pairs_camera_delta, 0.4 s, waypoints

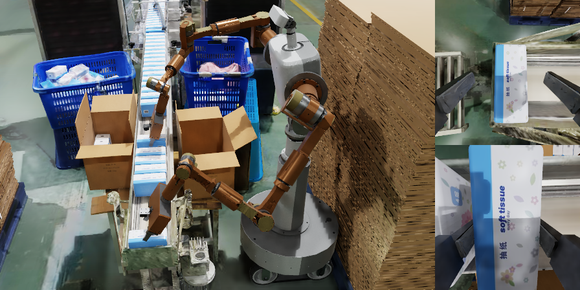R -310 -24 1933, -32 76 57, -8 -62 78, 55. L -250 291 1447, -50 72 48, -11 -60 79, 84. Camera 1490, 0 -83 -56

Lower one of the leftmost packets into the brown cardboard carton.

R: position x=+0 y=-65 z=-49 rotation rx=-0.3 ry=+0.2 rz=-0.2 grip=-41 | L: position x=+0 y=+0 z=+0
